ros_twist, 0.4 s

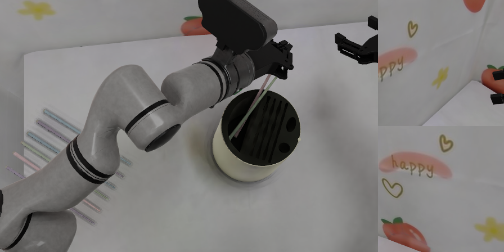R 430 -326 260, 79 21 -58, 27 -96 1, 62. L 416 -178 295, 35 -73 -59, -83 -53 16, 3. Camera 183 34 902, 22 -5 -97, -22 -98 0

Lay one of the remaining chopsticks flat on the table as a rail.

right_twist: {linear: {x: 0.000, y: 0.000, z: 0.000}, angular: {x: 0.00, y: 0.00, z: 0.00}}
right_gripper: {position: 0.062}
left_twist: {linear: {x: 0.086, y: -0.072, z: 0.240}, angular: {x: -0.01, y: -0.01, z: 0.00}}
left_gripper: {position: 0.000}
